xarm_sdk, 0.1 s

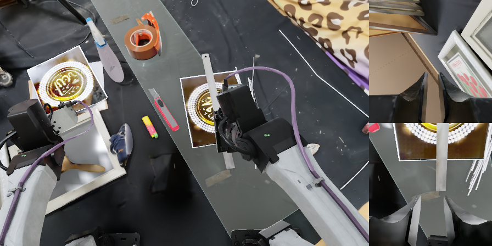R 265 -120 150, 45 7 -89, 11 -99 -2, 34. L 292 442 167, 49 68 -55, -49 -31 -82, 15. Camera 77 2 762, 37 -1 -93, -3 -100 0
right.set_servo_cartesian([264.5, -120.4, 149.8, -178.9, -27.1, 5.9])
right.set_gripper_position(335)
left.set_servo_cartesian([291.6, 442.4, 166.9, -123.9, 10.5, -42.4])
left.set_gripper_position(151)

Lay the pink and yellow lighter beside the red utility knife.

right.set_servo_cartesian([249.0, -143.1, 159.2, -180.0, -27.1, 4.9])
right.set_gripper_position(329)
left.set_servo_cartesian([291.5, 442.3, 167.1, -123.8, 10.4, -42.4])
left.set_gripper_position(160)
